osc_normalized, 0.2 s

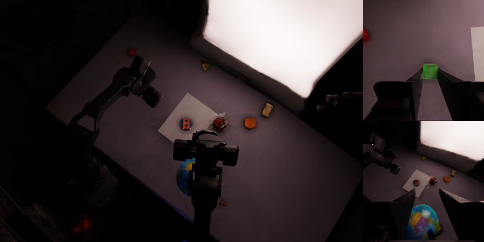R 343 -13 307, 55 38 -74, 57 -82 0, 50. L 411 334 48, 33 0 -94, -1 -100 0, 23. Camera 118 -104 1297, 22 18 -96, 65 -76 0

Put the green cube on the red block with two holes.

[0.000, 0.000, 0.000, 0.000, 0.000, 0.000, -0.16, -0.038, -0.008, 0.060, 0.000, 0.000, 0.000, 1.00]
